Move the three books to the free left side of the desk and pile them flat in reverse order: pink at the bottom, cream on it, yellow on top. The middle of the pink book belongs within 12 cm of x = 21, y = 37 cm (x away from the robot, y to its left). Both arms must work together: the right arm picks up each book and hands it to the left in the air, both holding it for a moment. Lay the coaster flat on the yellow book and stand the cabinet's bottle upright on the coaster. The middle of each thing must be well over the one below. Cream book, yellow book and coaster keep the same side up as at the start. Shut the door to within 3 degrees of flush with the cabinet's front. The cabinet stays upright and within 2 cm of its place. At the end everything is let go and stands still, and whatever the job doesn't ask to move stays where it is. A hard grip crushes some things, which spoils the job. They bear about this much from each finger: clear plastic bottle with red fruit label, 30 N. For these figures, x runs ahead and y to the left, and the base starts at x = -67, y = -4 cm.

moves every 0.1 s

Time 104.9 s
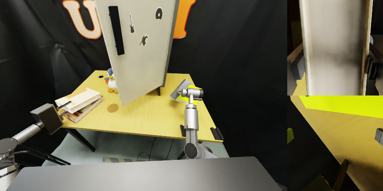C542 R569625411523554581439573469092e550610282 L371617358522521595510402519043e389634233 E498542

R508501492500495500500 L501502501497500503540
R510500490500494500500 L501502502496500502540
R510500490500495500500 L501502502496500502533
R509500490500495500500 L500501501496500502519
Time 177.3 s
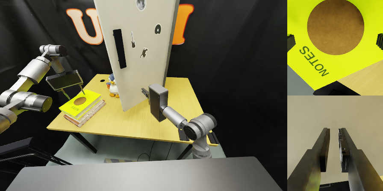C543 R497584352451516586508599486010e562631257 L376617375500600500584500554091e384561309 E498542

Re492504506 Le499510500
L508489501507504499500
L516478502515508499500
L517479500516509500500
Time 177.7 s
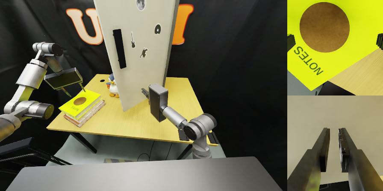C543 R497584352451516586508599486010e562631257 L381611377501599515588492547091e381571307 E498542

L517479501515509500500
L517477501516509500500
L517477502516509500500
L518476502516509499500
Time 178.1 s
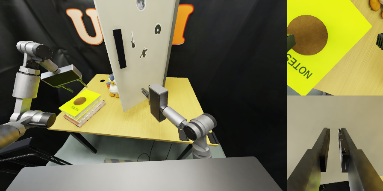C543 R497584352451516586508599486010e562631257 L389601377505592538593483531091e379581304 E498542

L518477502516509499500
L519476502517509500500
L519476502516509500500
L519475502516509499500
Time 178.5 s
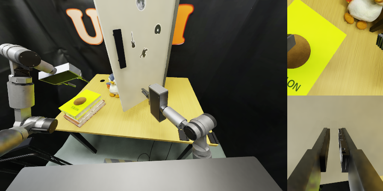C543 R497584352451516586508599486010e562631257 L397590378512580559596477513091e379588301 E498542

L519475502516509499500
L521476502517509500500
L522477502517509500500e507517494
L524479501516509499500e509517493
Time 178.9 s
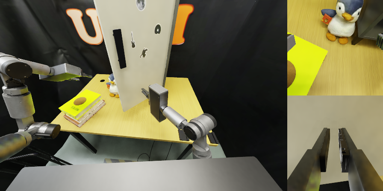C543 R497584352451516586508599486010e562631257 L406580379522563575597476492091e380595298 E498542

L528479501516509499500
L530480501516509500500
L530480501516509500500
L523486501512507499500
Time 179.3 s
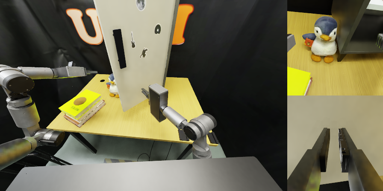C543 R497584352451516586508599486010e562631257 L418571380533544584594479474091e383602295 E498542

L515493501507504499500
L512494501505503500500
L512493500506503500500
L513493500506503500500
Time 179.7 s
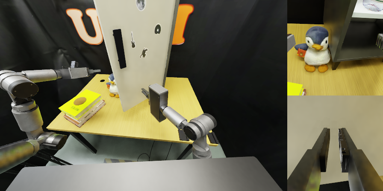C543 R497584352451516586508599486010e562631257 L424568380537536586593482467091e385606293 E498542

L511495500505503500500
L511495500505503500500
L512494500505503500500
L513494500505503499500
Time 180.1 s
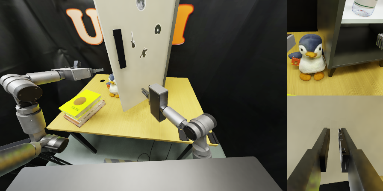C543 R497584352451516586508599486010e562631257 L429566380541530586591484463091e387608291 E498542

L513494501505503499500
L513494501506503500500
L512494500506503500500
L507497500503501500500
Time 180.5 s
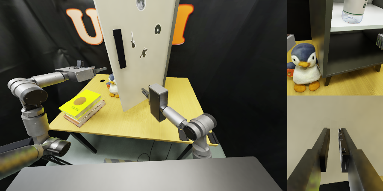C543 R497584352451516586508599486010e562631257 L435564381545522587589488457091e389612289 E498542

L507497500503501500500
L511494500505503500500
L513494500505503500500
L512495500505503500500
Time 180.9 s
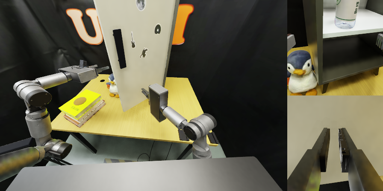C543 R497584352451516586508599486010e562631257 L439561380548516586588491453091e391613288 E498542

L511495500505503500500
L510495500504502499500
L509496501503502499500
L508496501503502500500
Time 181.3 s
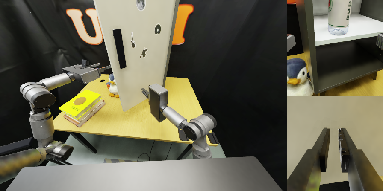C543 R497584352451516586508599486010e562631257 L444560381551511585586493449091e393615287 E498542

L507496500503501500500
L506497500503501500500
L505497500503502500500
L505498500
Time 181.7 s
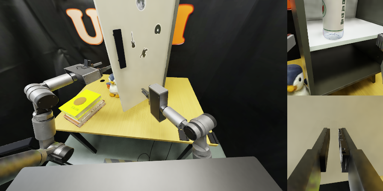C543 R497584352451516586508599486010e562631257 L447558381553507584585496447091e394616286 E498542

L505497500502501500500
L505497500
L503498501502501500500
L504498500
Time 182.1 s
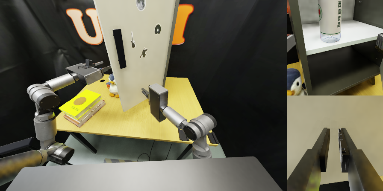C543 R497584352451516586508599486010e562631257 L449557381555505584584497445091e394617286 E498542

L503498500502501500500
L504498500
L503498500501500500500
L503497501502501500500
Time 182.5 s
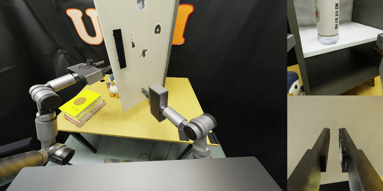C543 R497584352451516586508599486010e562631257 L450557381556503583583499444091e395617285 E498542

L504498501
L504498500501501500500
L503497500502501500500
L503498500
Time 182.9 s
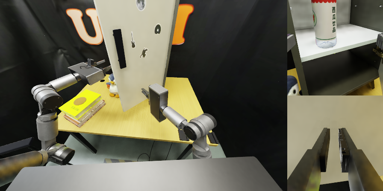C543 R497584352451516586508599486010e562631257 L452556381557501582582500443091e395617285 E498542

hold
hold
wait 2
L502500506500499500500
L504499511500497500500
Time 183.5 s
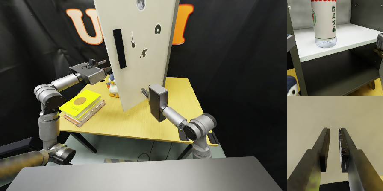C543 R497584352451516586508599486010e562631257 L453557382556501583583500444091e397617285 E498542

L506499513500497500500
L507499513501497500500
L506499512501497500500
L506499512500497499500
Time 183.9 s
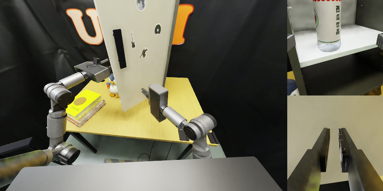C543 R497584352451516586508599486010e562631257 L455557387553500585585501447091e402617287 E498542

L505498512500497499500
L506499511500497500500
L506499512500497500500
L506499512500497500500
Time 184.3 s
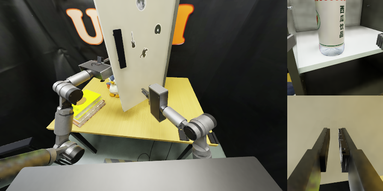C543 R497584352451516586508599486010e562631257 L457557392549500587587500451091e407616288 E498542

L506498512500497500500
L506498512500497500500
L505499512
L505499511500498500500
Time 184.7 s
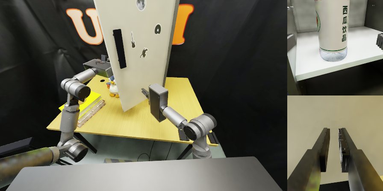C543 R497584352451516586508599486010e562631257 L460557398545501589589500455091e413614290 E498542

L503499506
L503499506500498500500
L503499508
L504499507500498500500
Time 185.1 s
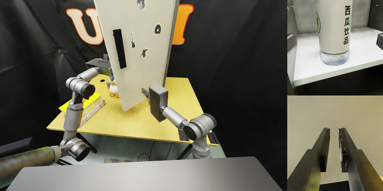C543 R497584352451516586508599486010e562631257 L461557401542501591591500458091e416613290 E498542

L503499506
L503499506500499500500
L502499506500498500500
L502499505
